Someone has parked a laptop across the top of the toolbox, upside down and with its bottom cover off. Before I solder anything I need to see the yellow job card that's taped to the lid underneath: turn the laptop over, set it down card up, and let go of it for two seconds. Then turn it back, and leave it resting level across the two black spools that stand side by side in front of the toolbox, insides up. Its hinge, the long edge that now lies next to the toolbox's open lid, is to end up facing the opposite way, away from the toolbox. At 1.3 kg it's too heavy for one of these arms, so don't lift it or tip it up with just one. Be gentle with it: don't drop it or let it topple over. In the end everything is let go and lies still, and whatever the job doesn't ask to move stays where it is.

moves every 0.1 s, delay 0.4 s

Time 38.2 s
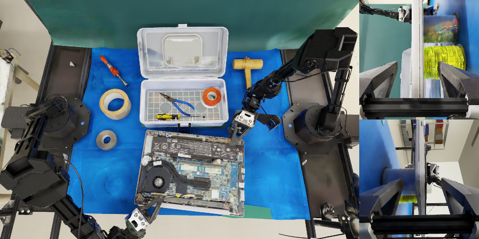C571 R542682288454500411501400500053 L486682248573501568500600500053

R533495471499506498500 L503490484500504499500
R523494480499505499500 L504490490500504500500
R516494487500503499500 L503490493499503500500
R509496494 L502492495
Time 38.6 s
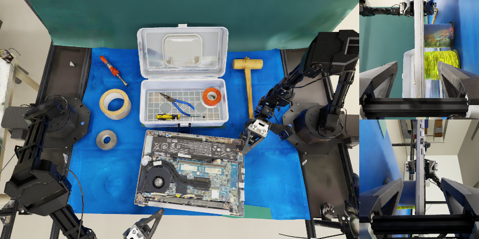C571 R552681280448500414502400499053 L485681237573501568499600500053

R506499497 L502491496
R504501499 L502491497
R504501499 L502491498
R504501499 L502491498
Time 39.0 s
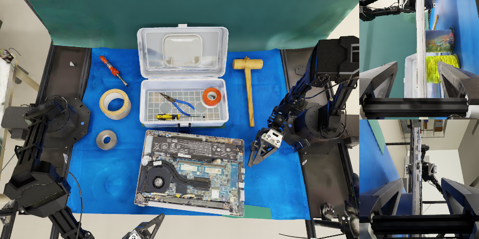C571 R558679273445500417502400499053 L486680235576500565499600501053

R503501499 L502491498
R503500499 L502491498
R502501499 L501494499
L501497500
hold
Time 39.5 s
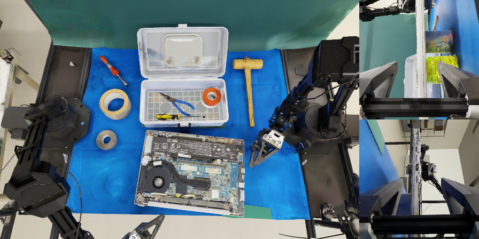C571 R559679273444500417501400499053 L486680234576501565498600501053

hold
hold
hold
hold
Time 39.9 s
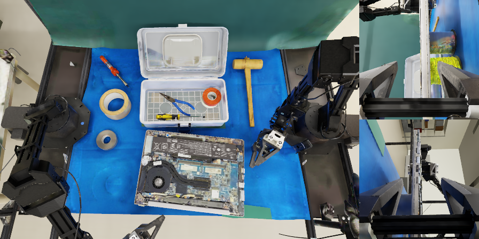C571 R559679273444500417501400499053 L486678234576501565499600500053

hold
hold
hold
hold
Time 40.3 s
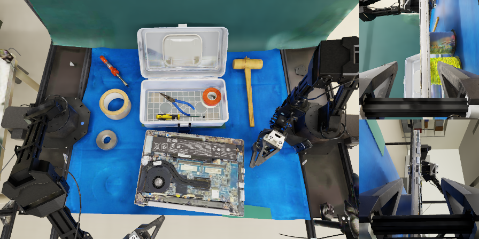C571 R559679273444500417501400499053 L486678234576501565499600500053

hold
hold
hold
hold
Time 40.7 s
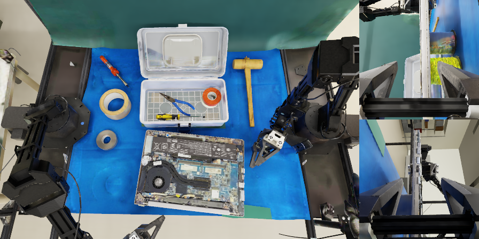C571 R559679273444500417501400499053 L486678234576501565499600500053

done
